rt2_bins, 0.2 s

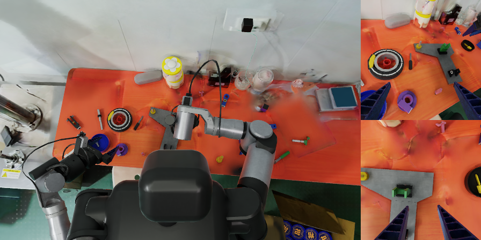R 397 -65 146, 40 -4 -92, -15 -99 -3, 47. L 280 275 205, 67 -56 -49, -48 -83 29, 103. Camera 41 -34 1244, 31 0 -95, -1 -100 0

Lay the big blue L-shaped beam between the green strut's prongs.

0 121 97 149 129 118 143 138 128 128 128 128 128 128 0
